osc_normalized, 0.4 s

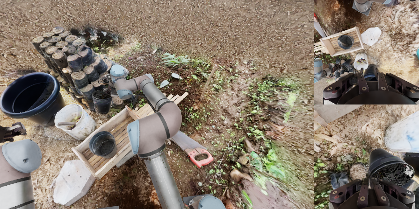R 769 212 146, 17 31 -94, -2 95 31, 4. L 314 460 538, 41 10 -91, -38 92 -7, 40. Camera 4 -24 1112, 56 -6 -83, -12 -99 0

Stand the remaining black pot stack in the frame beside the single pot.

[-0.233, -0.128, 0.532, -0.127, -0.177, 0.013, 1.00, 0.000, 0.000, 0.000, 0.000, 0.000, 0.000, 0.09]
